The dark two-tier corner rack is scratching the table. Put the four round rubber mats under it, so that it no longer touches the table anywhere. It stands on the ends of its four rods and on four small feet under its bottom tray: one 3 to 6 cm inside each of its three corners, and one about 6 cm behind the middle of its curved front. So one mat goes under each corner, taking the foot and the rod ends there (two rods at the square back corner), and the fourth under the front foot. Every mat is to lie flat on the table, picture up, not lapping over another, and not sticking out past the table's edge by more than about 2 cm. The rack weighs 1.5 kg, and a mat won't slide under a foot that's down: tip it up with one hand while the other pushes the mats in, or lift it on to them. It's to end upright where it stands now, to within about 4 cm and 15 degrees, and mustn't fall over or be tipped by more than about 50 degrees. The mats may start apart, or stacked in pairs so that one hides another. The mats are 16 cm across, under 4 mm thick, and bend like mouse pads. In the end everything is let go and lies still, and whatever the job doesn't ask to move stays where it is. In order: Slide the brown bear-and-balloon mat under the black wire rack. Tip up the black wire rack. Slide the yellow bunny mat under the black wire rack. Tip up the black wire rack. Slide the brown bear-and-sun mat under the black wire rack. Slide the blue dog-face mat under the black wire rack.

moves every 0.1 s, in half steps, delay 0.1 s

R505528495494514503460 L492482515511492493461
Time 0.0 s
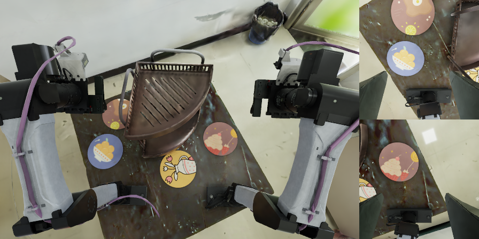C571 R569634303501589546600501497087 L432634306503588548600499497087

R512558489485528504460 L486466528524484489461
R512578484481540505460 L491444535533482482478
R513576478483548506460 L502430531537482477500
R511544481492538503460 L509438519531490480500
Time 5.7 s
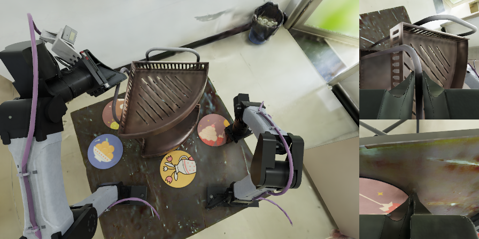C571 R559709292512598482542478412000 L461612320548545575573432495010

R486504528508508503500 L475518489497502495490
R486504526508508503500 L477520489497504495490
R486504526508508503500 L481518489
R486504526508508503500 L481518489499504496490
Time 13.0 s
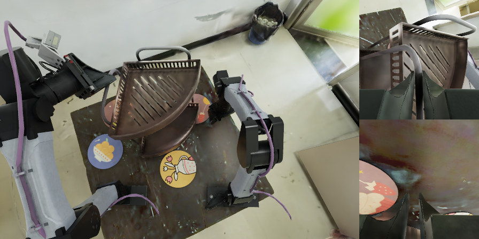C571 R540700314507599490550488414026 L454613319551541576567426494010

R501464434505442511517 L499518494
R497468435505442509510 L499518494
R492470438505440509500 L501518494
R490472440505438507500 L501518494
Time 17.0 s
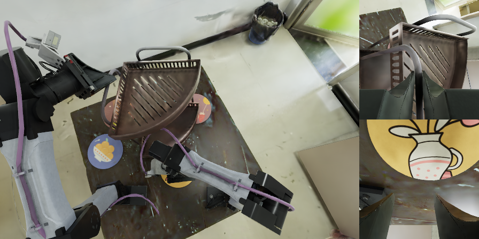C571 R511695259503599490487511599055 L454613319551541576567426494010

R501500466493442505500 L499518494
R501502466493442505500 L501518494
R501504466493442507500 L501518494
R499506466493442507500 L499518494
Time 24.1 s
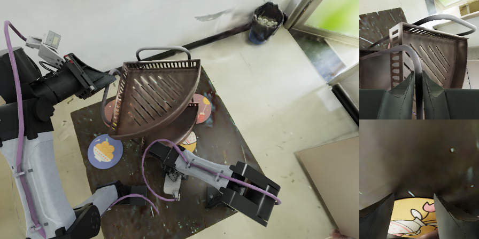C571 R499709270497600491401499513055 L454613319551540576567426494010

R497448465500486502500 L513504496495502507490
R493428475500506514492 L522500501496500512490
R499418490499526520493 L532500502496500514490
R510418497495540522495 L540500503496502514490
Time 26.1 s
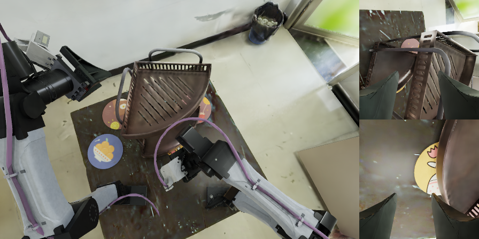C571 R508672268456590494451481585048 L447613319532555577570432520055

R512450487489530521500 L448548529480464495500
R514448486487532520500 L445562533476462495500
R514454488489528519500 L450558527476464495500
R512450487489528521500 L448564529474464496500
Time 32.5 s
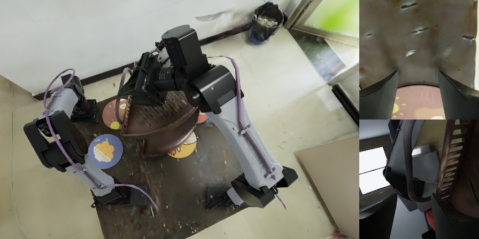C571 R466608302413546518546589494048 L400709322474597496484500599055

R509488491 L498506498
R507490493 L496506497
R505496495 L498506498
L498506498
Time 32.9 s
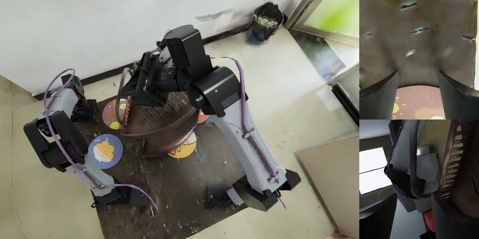C571 R467606301413545519545589496048 L400709322474597496484500599055

R498508502 L498506498
R498508502 L498506498
R500508502 L498506498
R500508502 L498506498
R498504502 L498506498
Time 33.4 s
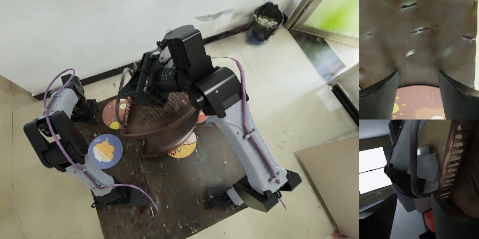C571 R468606301413545519546589497048 L400709322474597496484500599055

R498502500 L498506498
L498506498
R479510503 L498506498
R461516505500502500500 L498506498
R444524509500504500500 L498506498
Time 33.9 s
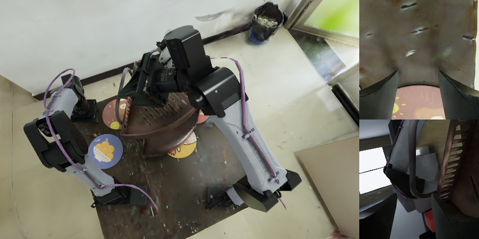C571 R467607301413545519545589498048 L400709322474597496484500599055

R438534512496506499500 L498506498
R455534518492508499460 L498506498
R473534521490508497460 L498506498
R483528520491506495471 L498506498
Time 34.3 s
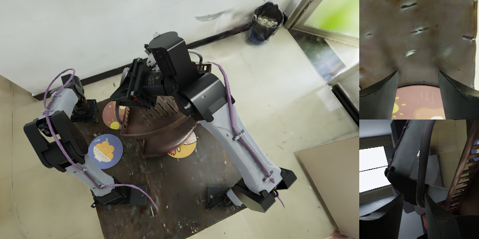C571 R460608300412543520544590500020 L400709322474597496484500599055

R486510514494504499490 L498506498
R486510514494504499490 L496506497
R486510514494504499490 L498506498
R494512511496504501490 L498506498
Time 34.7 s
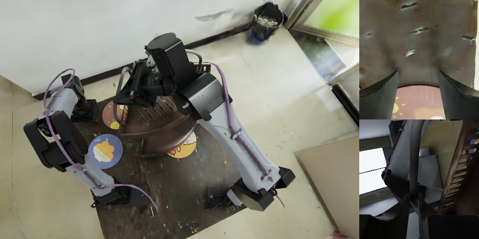C571 R459609301413544520545589499011 L400709322474597496484500599055

R507514509495504503490 L498506498
R528504504497504508490 L498506498
R545498494499502508490 L498506498
R545496494497502506490 L498506498
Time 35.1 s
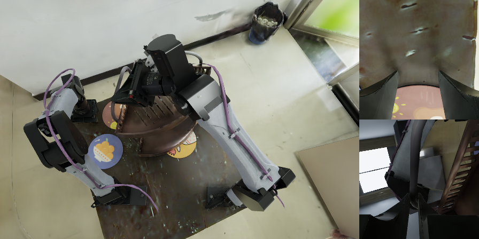C571 R459609301411540520541591498010 L400709322474597496484500599055

R549492497497502506490 L498506498
R550490501499504506490 L498506498
R552488503499506506490 L498506498
R552488505499508504490 L498506498
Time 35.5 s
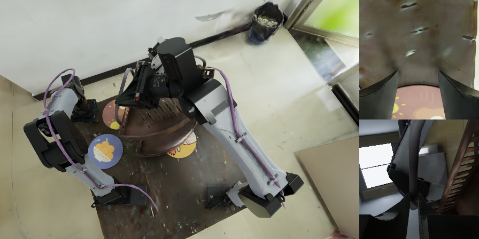C571 R462609299409537517537593499011 L400709322474597496484500599055

R549488509499508504490 L498506498
R549486511501510504490 L498506498
R549486513501510504490 L498506498
R550486515501512504490 L498506498
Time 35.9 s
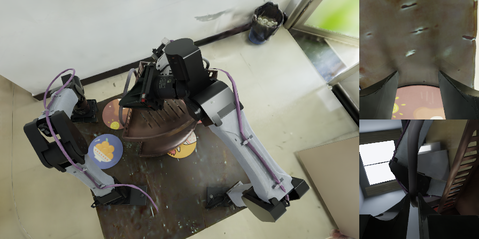C571 R464607298407535515535594499011 L400709322474597496484500599055

R544488516501512504490 L498506498
R538490515502514502490 L498506498
R534494517502514500490 L498506498
R532494518502514500490 L498506498
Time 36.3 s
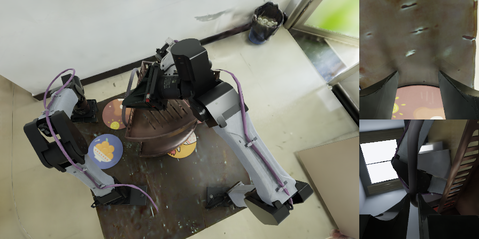C571 R466607297407533515533594499011 L400709322474597496484500599055

R532494518502514500490 L498506498
R532494518502514500490 L498506498
R532494518502514500490 L498506498
R532494518502514500490 L498506498
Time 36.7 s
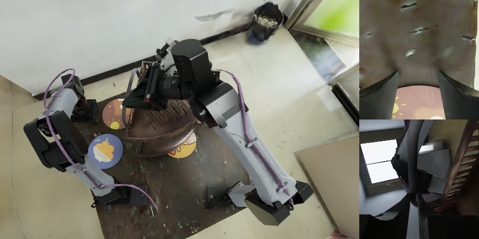C571 R466607297407533515533594499011 L400709322474597496484500599055

R532494518502514500490 L498506498
R532494518502514500490 L516502502498498498500
R532494520502514500490 L535496507499498496500
R532494520502514498490 L553496509
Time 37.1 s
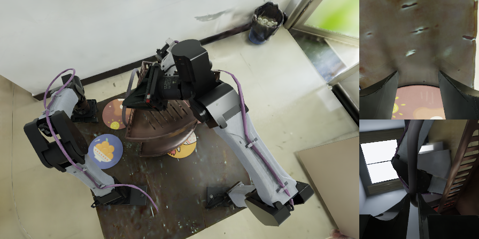C571 R467607297407532515533594499011 L400709322473596495483500599055

R532494520502514498490 L571498516503500492500
R532492520502514500490 L577498515503500492500
R532492520502514500490 L576498508501496490500
R532494520502514498490 L580498505501496490500
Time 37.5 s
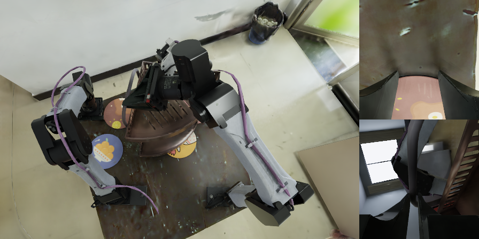C571 R467607297407532515533595499011 L407709325471596495482500598055

R532494520502514498490 L586498506502496488500
R532494520502514500490 L586498504502498488500
R532494520502514500490 L589498502502498488500
R532494520502514498490 L589498502502496486500
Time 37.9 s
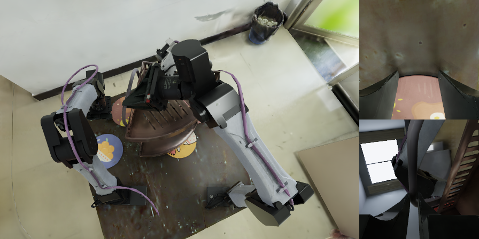C571 R467607297407532515533595499011 L415709326469595494480499598055

R532494520502514498490 L589498502500496486500
R532494520502514498490 L588498504500494486500
R532494520502514498490 L584498507502494488500
R532492520502514500490 L577498511502494488500
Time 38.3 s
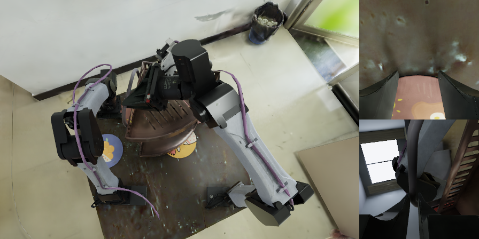C571 R467607297407532515533595499011 L427709327469595494479500598055

R532492520502514500490 L571498512502496488500
R532494520502514498490 L563498513502496486500
R532494520502514498490 L549498511502498486500
R532492520502514500490 L545498510502498486500
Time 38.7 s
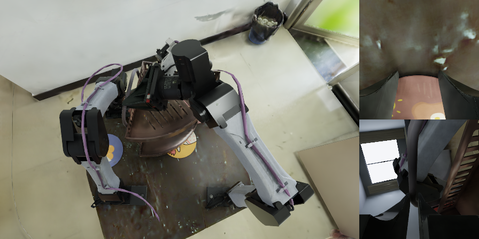C571 R467607297407532515533595499011 L434709328468595494478499598055

R532494520502514500490 L545498510500498486500
R532494520502514498490 L547500510500498486500
R532494518502514498490 L547500510502498486500
R532492520502514498490 L547500510502500486500
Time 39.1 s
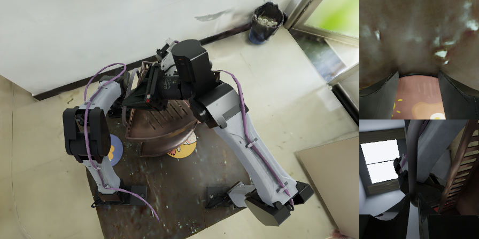C571 R467607297407532515533595499011 L437709328468594493477499597055

R532494520502514500490 L549500511502500486500
R532492520502514500490 L545500510500500486500
R532494520502514498490 L539500509500498486500
R532494520502514498490 L533500507500498486500
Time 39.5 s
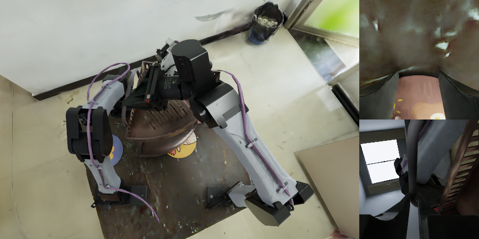C571 R467607297407532515533595499011 L439709329467594493477499597055

R532492520502514500490 L531500506502500486500
R532492520502514500490 L531500506502500484500
R532494520502514498490 L532500504500500486500
R532494518502514498490 L532500504500500486500
R532494520502514498490 L529500506500500486500
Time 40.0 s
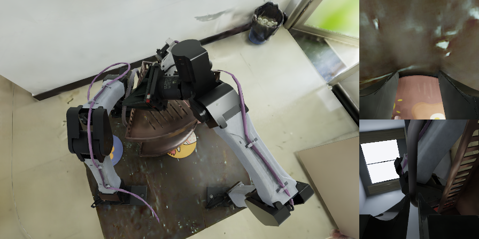C571 R467607297407532515533595499011 L440709329468594493476499597055

R532494520502514500490 L524500503502500488500
R532492520502514500490 L514500502501502492500
R532494520502514498490 L508500499499502494500
R532494520502514498490 L508500499499502494500
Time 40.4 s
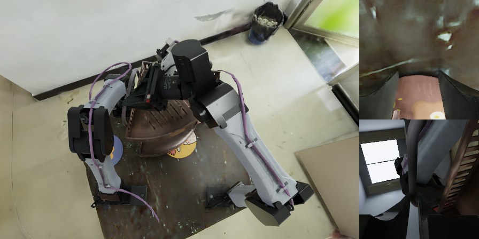C571 R467607297407532515533595499011 L442709329471595493475500597055

R532494520502514498490 L486472496500502498500
R532492520502514500490 L463444491500500500500
R532492520502514500490 L440438480501508496500
R532494520502514498490 L420434479503516492500
R532494520502514498490 L413434474505522491500
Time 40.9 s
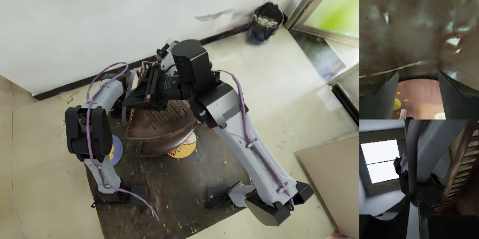C571 R467607297407532515533595499011 L440707327475596489475505597055

R528496518502512498490 L415446456503528490500
R524498517502512498490 L419460445503532492500
R524498515502512498490 L423466443503534492500
R524498515502512498490 L421466443507536495500
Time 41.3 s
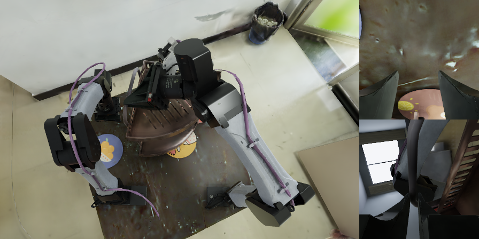C571 R467606298407532516532595499011 L428703320481598490484507598055

R524498515502512498490 L421468441508536497500
R524498515502512498490 L424470439508536499500
R524498515502512498490 L424474437508536503500
R524498515502512498490 L422478435509536505500
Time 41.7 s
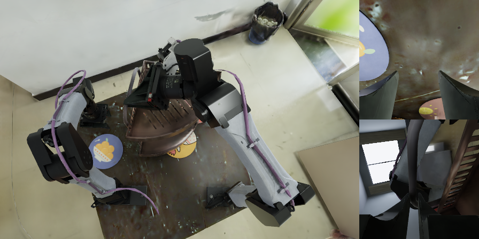C571 R468606298407532516532595499011 L417702312486599495497505600055

R524498515502512498490 L424480435509536507500
R522498515502512498490 L424484435507536509500
R522498515502512498490 L424488433506538513500
R522498515502512498490 L426490433506536515500
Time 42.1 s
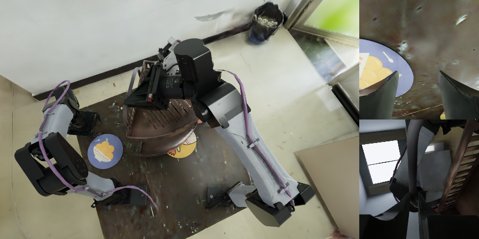C571 R468606298407532516532595499011 L406703304485599501511501599055

R522498515502512498490 L432494436504534517500
R522498517502512498490 L439498445502530516500
R522498517502512498490 L448500451500526516500
R522498515502512498490 L455496458500522514500
